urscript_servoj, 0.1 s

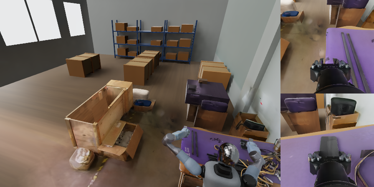R joints -149 -60 65 25 140 -22 -3, 839 -517 9, 72 -14 -68, -20 -98 0, 84. L joints -66 -34 102 -98 -139 31 -39, 623 311 115, 57 -1 -82, 1 -100 1, 42. Camera -922 442 1565, 84 27 -47, 31 -95 0
servoj([-2.6064, -1.0462, 1.1431, 0.4367, 2.4411, -0.3779, -0.0578]) # right
rq_move(48) # right
servoj([-1.1465, -0.5873, 1.7801, -1.7128, -2.4261, 0.5345, -0.6733]) # left
rq_move(152) # left

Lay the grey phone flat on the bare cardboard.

servoj([-2.5959, -1.0422, 1.1422, 0.4465, 2.4398, -0.3783, -0.0554]) # right
rq_move(150) # right
rq_move(151) # left
